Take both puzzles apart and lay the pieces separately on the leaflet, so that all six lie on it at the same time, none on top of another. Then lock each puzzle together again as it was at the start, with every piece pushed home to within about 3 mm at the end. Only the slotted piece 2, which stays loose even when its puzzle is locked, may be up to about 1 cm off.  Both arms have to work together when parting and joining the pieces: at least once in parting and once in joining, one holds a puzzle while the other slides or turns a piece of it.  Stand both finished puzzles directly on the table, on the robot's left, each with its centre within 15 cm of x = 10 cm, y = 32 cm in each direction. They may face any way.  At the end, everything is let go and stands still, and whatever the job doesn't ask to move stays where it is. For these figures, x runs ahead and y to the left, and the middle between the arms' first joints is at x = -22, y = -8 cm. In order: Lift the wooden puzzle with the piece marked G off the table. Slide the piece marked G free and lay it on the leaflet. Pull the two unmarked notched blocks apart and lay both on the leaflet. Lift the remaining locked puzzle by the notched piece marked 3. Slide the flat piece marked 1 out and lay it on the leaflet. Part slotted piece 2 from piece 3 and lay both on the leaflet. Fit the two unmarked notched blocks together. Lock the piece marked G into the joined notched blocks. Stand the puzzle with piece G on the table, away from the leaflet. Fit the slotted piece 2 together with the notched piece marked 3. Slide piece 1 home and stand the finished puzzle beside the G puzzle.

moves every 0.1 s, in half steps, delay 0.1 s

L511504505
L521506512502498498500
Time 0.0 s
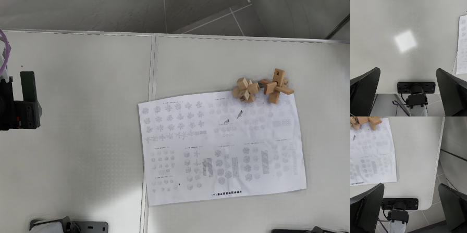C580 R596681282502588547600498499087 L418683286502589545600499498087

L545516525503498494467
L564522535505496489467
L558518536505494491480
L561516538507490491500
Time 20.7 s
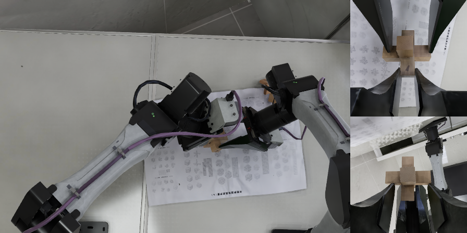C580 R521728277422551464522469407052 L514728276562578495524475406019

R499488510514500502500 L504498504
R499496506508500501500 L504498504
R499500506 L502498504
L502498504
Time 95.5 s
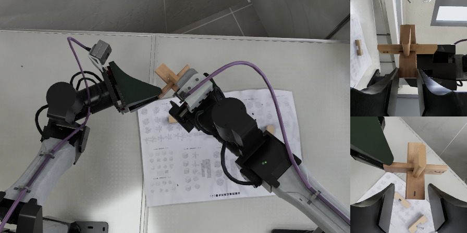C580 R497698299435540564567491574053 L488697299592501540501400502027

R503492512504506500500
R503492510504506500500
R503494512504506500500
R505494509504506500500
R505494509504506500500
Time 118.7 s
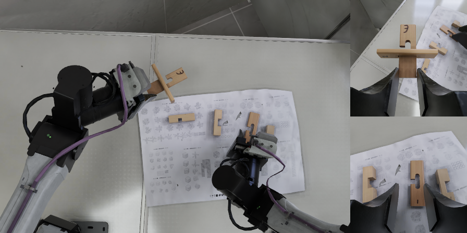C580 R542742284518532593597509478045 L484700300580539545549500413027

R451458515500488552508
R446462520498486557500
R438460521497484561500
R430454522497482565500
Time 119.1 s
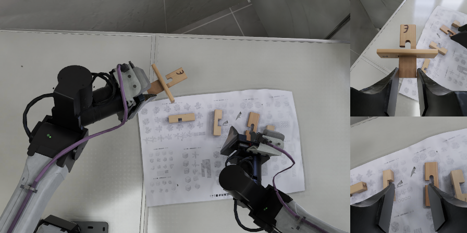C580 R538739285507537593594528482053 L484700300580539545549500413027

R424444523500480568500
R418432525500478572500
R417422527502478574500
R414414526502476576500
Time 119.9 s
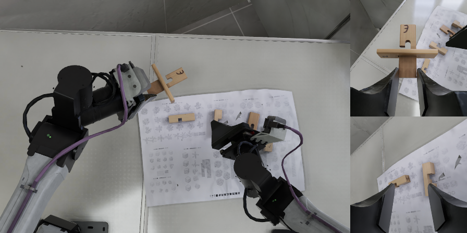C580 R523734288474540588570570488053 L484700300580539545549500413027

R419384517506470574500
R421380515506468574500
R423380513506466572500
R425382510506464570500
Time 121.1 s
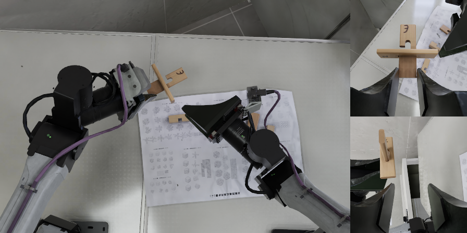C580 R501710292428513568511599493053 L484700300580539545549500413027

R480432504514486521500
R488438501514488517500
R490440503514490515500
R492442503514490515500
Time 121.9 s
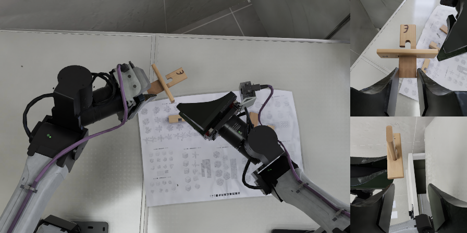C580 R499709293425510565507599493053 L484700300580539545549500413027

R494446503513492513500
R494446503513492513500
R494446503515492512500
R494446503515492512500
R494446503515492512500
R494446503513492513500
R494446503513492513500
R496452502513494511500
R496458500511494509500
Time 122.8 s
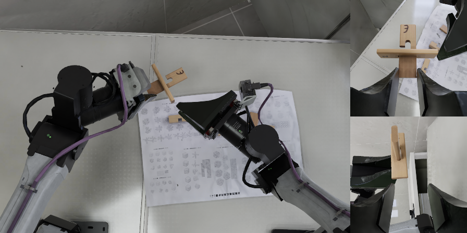C580 R499707293424508565506600495053 L484700300580539545549500413027

R496460502511496509500
R496460502511496509500
R498460502511496509500
R496460502511496509500
R496460502511496509500
R496460502511496509500
R496462502511496509500
R498462502511496509500
R498466502509496507500
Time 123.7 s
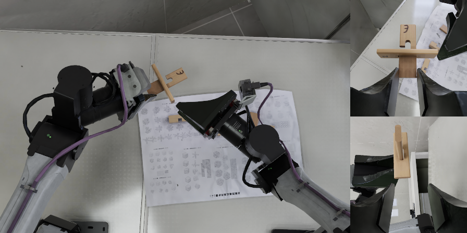C580 R498705293424506564505600496053 L484701300580539545549500413027

R498472502507496507500
R498474500507496505500
R498476500507496505500
R498476500507498505500
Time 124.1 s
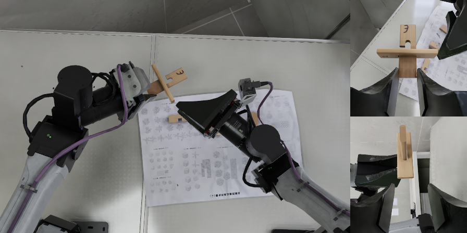C580 R498705293423505564504600497053 L484701300580539545549500413027

R498476500507498505500
R500476502507498505500
R500476502507498505500
R500478502507498505500
R500478502507498505500
R500478502507498505500
R498478500505498506500
R500480500505498506500
R498482500504498504500
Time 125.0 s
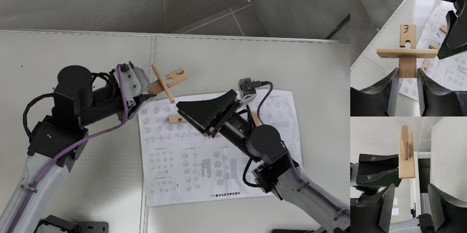C580 R498704293423504564503600498053 L484701300580539545549500413027

R498482500504498504500
R498482500
R500484500
R496484504504498504500
R493486509504498504500
R486488518507498505500
R482492522507500505500
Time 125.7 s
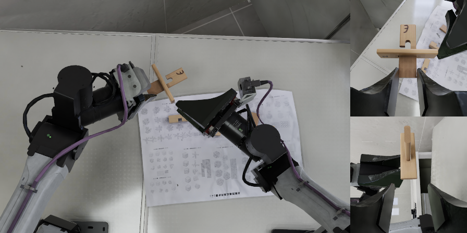C580 R498703294423503564503600499053 L484701300580539545549500413027

R478494523507500505500
R480488520507500505500
R482484518507500505500
R489484513506500503500
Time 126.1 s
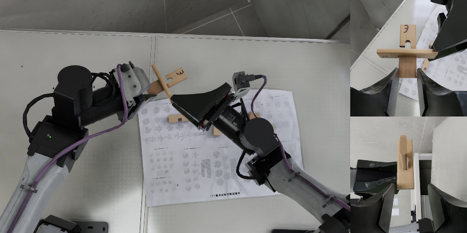C580 R495704298423502564502600500053 L484701300580539545549500413027

R489486511
R487490511
R485492512
R485494512
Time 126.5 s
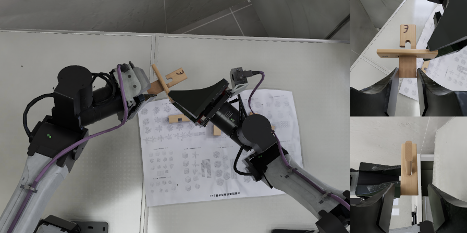C580 R493703299423500564501600501053 L484701300580539545549500413027

R487494508
R489494505
R492498501
R492500499
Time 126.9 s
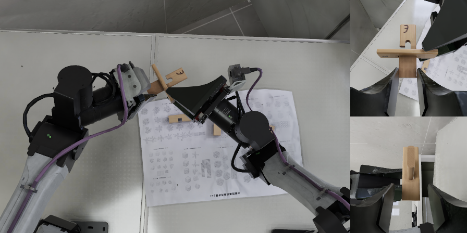C580 R493703301423500564501600501053 L484701300580539545549500413027

R494500499
R494498499
R494500499
R494498499
R494498499
R494498499
R494500499
R494498499
R494498499
R494498499
R494498499
R494498499500500500460
R494498499500500500460
R494498499500500500463
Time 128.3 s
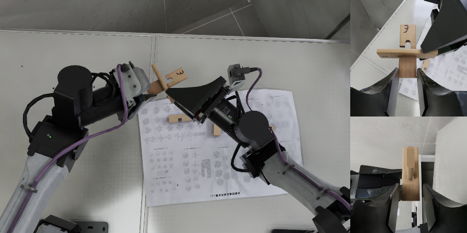C580 R493703301423500564501600501027 L484701300581539545549500413027

R494500499500500500473
R494498499500500500473
R494500499500500500473
R496500498
R496500500
R498500502502500502490
R502500504
R507500505
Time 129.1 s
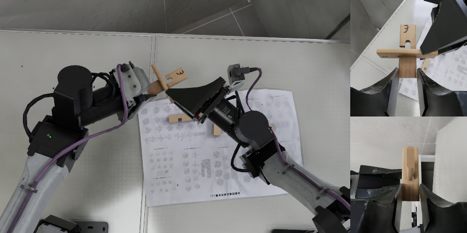C580 R492703301423499564500600501027 L484701300580539545549500413027

R513498509502498504490
R521500512
R528500515
R538500520
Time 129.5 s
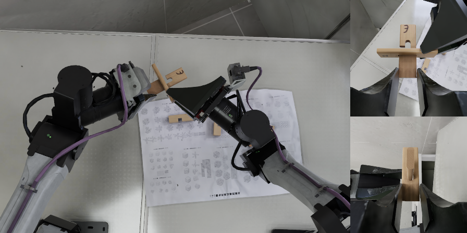C580 R494703302422499563500600502027 L484701300580539545549500413027

R543500521
R551500523
R557502528
R551502528500506502490
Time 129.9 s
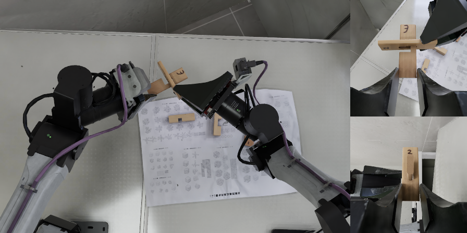C580 R498703303420498559499600503027 L484700300581538544548501412027

R554502532500510502490 L498504500
R556502536498514502490
R556504534498512502490
R543504521500508500490 L500502496
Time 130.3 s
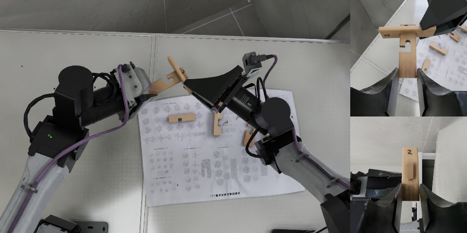C580 R504702307421498562499600502027 L484700301580538546549501413027

R532504513 L502502496
R527504509 L501502494
R525504507 L502502496
R523504504
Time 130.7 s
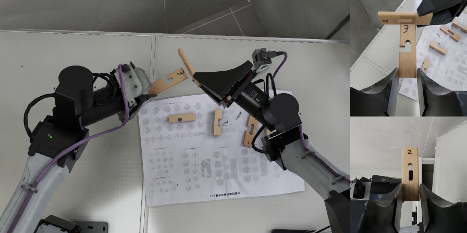C580 R508702310423498564499600502027 L484701300580539545548501413027

R518504500
R516504498
R512504497
R508504495
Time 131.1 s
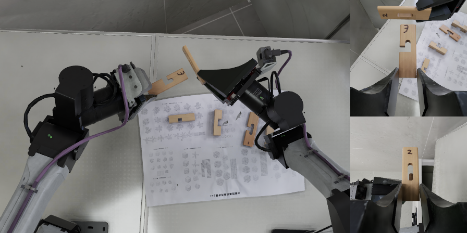C580 R510702311424498565499600502027 L484701300581539545548500412027

R505504493
R505504493
R505504493
R506504495
R506504495
R506504495
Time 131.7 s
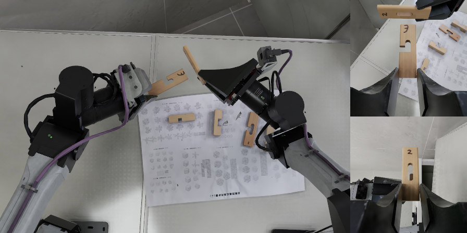C580 R510702311423497564499600503027 L484701300581539544548500412027

R506506495
R506506495
R506506495
R506506495
R506506495
R508510495500498498490 L500502500502502500490
R507514493503496494490 L502504498
R509522491508494485490 L507524491504510502490
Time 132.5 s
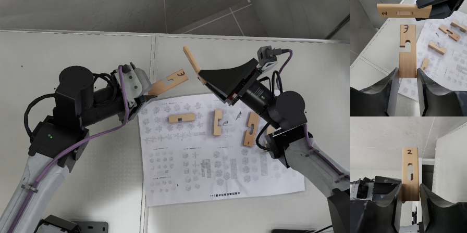C580 R510702311423497564499600503027 L484702299581539544548500412027

R511532489515490476490 L515540486508516501490
R510540485519488470490 L520558480512524501490
R512546485520486466490 L526562479518528498490
R510548483518486466490 L530558481522532498490
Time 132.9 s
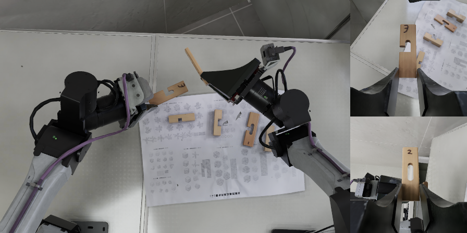C580 R512704310420499560508599513027 L485713295583542536541497409027

R510548481518486466490 L534554478526534495490
R510544481521484468490 L534550478527534493490
R510542479521484468490 L533550474529536493490
R508534483515488474490 L527528485527528493490
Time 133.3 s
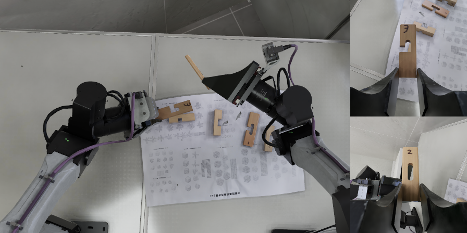C580 R513709309417504555520595524027 L488726288588541525527500404027

R508534481515486474490 L526528483527528491490
R510532479519484474490 L526532479525528491490
R512532479521484473490 L525546471523528491490
R513534476527480471490 L521556470515526494490
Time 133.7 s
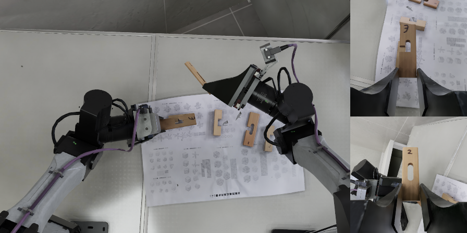C580 R514713307414508551529590534027 L490735283591539516516504401027

R513538470530478466490 L519556474513524494490
R512542464534474464490 L517544486509518495490
R512542460536472464490 L513536492506514497490
R513538454538468466490 L510518501506510497490
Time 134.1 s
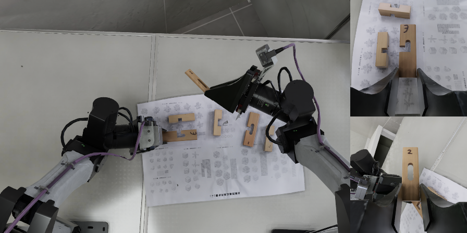C580 R515719304411514543537578550027 L490746279592539508508501400027

R513536452541468467490 L510508503506508497490
R512532446543466469490 L510498503508506495490
R510534443543466471490 L511494505508506495490
R507536437541464473490 L511492505508504495490
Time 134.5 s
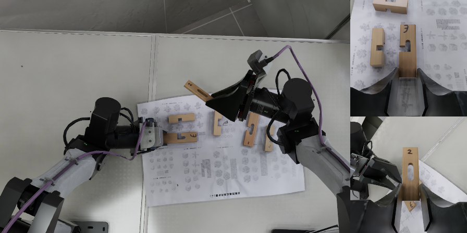C580 R516724300408519534539560570027 L491747278592539507507501400027

R505538433542464475490 L508494503508504497490
R502536429542462477490 L508496503506504497490
R498534424542460479490 L508496503506504497490
R491530419542458481490 L508496503506504497490
